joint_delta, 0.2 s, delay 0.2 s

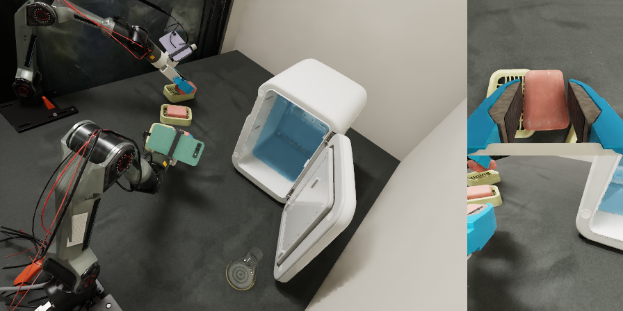R joints 16 104 -35 -20 -53 148, 391 -22 95, 64 68 -35, 73 -69 0, 52. L joints 51 102 -81 32 35 90, 540 254 95, 72 7 -69, 10 -99 1, 55. Camera 14 -653 786, 52 50 -69, 83 -50 27

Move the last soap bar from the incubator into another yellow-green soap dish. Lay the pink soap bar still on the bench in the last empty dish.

R556525455515505500489 L553482532467449552486
